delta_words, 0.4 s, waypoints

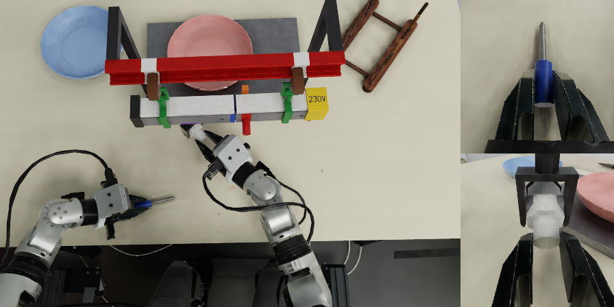R -53 759 254, -71 17 69, 69 -1 72, 20. L -179 814 130, 78 59 21, 26 1 -97, 14. Camera 830, 0 96 28, 100 0 0

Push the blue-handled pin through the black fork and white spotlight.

R right 0 tipaway 0 close 20 L right 24 up 49 away 44 tipaway 17 ccw 17 tipleft 5 close 14
